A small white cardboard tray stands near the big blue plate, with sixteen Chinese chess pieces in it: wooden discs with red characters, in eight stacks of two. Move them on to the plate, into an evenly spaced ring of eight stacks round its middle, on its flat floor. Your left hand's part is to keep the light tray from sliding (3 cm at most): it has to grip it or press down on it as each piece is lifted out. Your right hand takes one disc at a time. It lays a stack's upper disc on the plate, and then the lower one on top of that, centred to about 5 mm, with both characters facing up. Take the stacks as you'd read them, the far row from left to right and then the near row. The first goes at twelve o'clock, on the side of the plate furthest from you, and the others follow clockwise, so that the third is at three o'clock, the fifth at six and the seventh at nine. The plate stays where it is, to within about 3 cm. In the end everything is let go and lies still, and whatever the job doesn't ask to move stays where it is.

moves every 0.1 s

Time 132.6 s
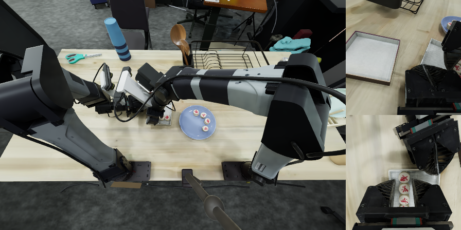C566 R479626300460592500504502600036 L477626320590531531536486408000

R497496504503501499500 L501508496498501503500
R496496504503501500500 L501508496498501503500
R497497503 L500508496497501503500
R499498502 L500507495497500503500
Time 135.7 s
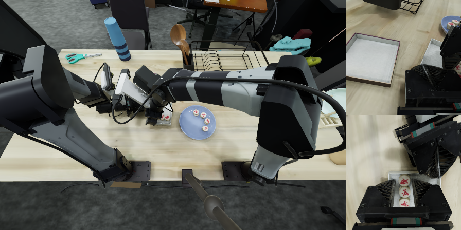C566 R478628301462593502506501600036 L478626320590530531536488407000

R501501499 L499506496497500502500
L499506496497500502500
L499506496497500502500
L499506496498500502500
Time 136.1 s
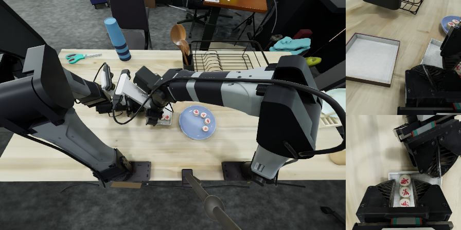C566 R478628300462593501506501600036 L478626320590530531536488407000

R500499499500500500480 L499506496498500502500
R500500499500500500480 L499506496497500502500
R500499500500500500490 L500506495497500502500
R500499500500500500494 L499506496497500502500
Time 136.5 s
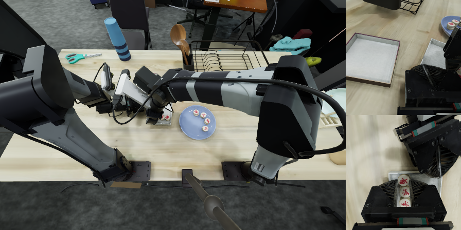C566 R478628300462593501506501600023 L478626320590530531536488407000

R500499500500500500494 L499506495497500502500
R500499500500500500494 L499506495497500502500
R499488501502500502504 L499506496497500502500
R497476502503500504500 L499506496497500502500
R496468503504500506500 L499506496497500502500
R496460503505500507500 L499506496497500502500
R504459501505498508500 L499506496497500502500
R514464497505497507500 L499506496497500502500
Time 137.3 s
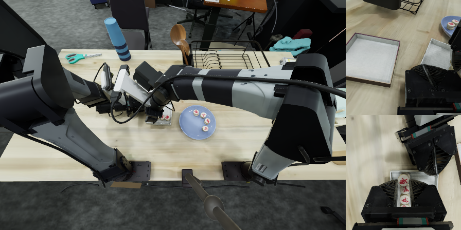C566 R478623300459591503505499600023 L478626320590530531536488407000

R533476489503494504500 L499506496498500502500
R549485487502492502500 L499506496498500502500
R564489485501489501500 L499506496497500502500
R572490481501486501500 L500506495497500502500
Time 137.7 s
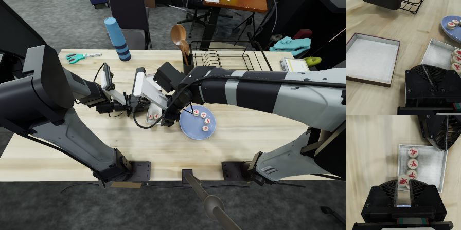C566 R497621294460592498499501600023 L478626320590530531536488407000

R575491478501484501500 L499506495497500502500
R574493476502483501500 L499506495497500502500
R566498478503483502500 L499506495497500502500
R560503480503483502500 L499506496497500502500
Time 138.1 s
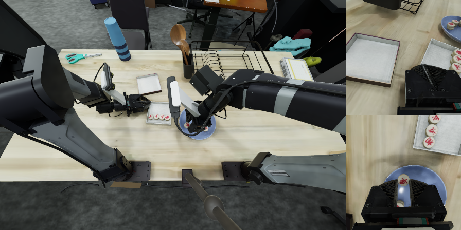C566 R523621286463593491488504599023 L478626320590530531536488407000

R544507485503485502500 L499506496497500502500
R532509489503487502500 L499506496497500502500
R516506494503490503500 L499506496497500502500
R507503497503493503500 L499506496497500502500
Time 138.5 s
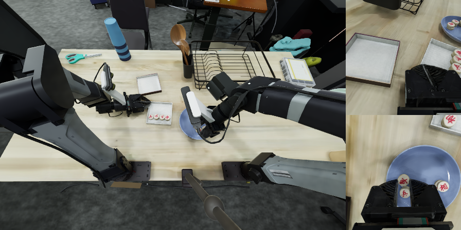C566 R533625282465593487477505597023 L478626320590530531536488407000

R501498499503496503500 L499506496497500502500
R500496501503498503500 L499506496498500502500
R499495502502499503500 L499506496498500502500
R499495502502499502500 L499506496497500502500
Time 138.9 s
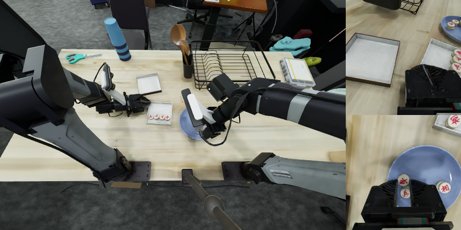C566 R534625282464593487475504597023 L478626320590530531536488407000

R499495502 L500506495497500502500
R499495502 L499506496497500502500
R499496502 L499506495497500502500
R499497502 L499506495497500502500
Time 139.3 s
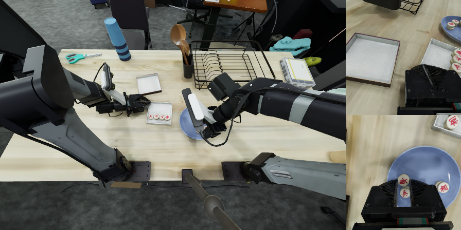C566 R534625282463592488474503597023 L478626320590530531536488407000

L499506496497500502500
L499506496497500502500
L499506496497500502500
R500503502 L499506496497500502500
R499506503 L499506496497500502500
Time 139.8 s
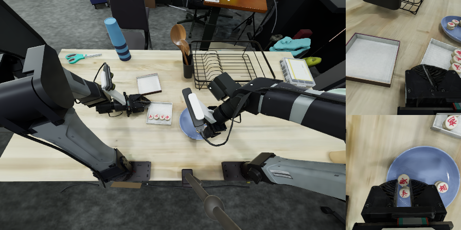C566 R533624282463592488474502597023 L478626320590530531536488407000

R500511502 L499506496497500502500
R501516498 L499506496498500502500
R503517495497500498500 L499506496498500502500
R503515495497500498500 L499506496497500502500
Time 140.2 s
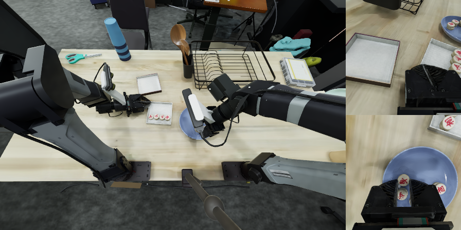C566 R533627284461592491474499597023 L478626320590530531536488407000

R503511495497500498500 L499506495497500502500
R503509496497500498500 L499506495497500502500
R503508496497500498500 L499506496497500502500
R503508496497500498500 L499506496497500502500
R502508496497500498500 L499506496497500502500
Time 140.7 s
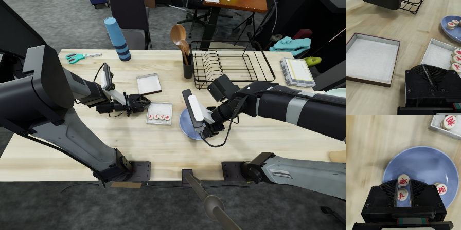C566 R533627284462592490474499597023 L478626320590530531536488407000

R502508496497500498500 L499506496497500502500
R502506496 L499506496497500502500
R501503498 L499506496497500502500
L499506496498500502500
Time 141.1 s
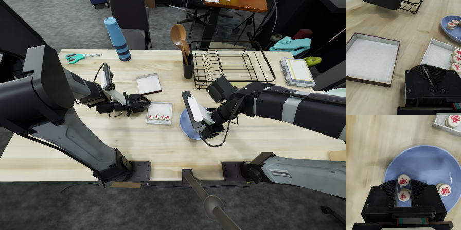C566 R533629283463592488474502597023 L478626320590530531536488407000

L499506496498500502500
R500500500500500500514 L499506496497500502500
R500500500500500500510 L500506495497500502500
R500500500500500500505 L499506496497500502500
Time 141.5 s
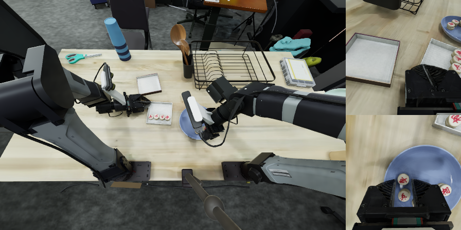C566 R533629283463592488474502597034 L478626320590530531536488407000

L499506495497500502500
L499506495497500502500
L499506496497500502500
R499493501502500502500 L499506496497500502500
R499485502505500503500 L499506496497500502500
R499477502507500504500 L499506496497500502500
R499471501508500505500 L499506496497500502500
